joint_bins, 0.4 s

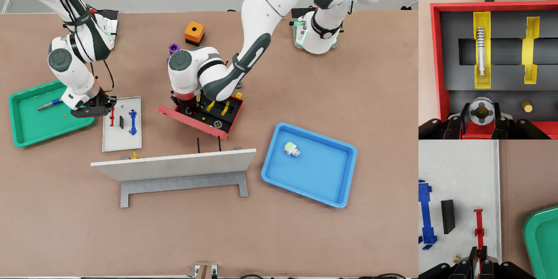R joints -2 1 20 -157 3 158 11, 365 -402 52, -2 0 -100, 9 -100 -1, 11. L joints -45 44 -16 -92 14 134 138, 367 -62 36, -1 0 -100, 42 91 -1, 36. Camera 850 35 1043, -33 -1 -94, 0 100 -1

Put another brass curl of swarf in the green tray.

117 125 114 125 127 127 104 0 128 128 128 128 128 128 128 0
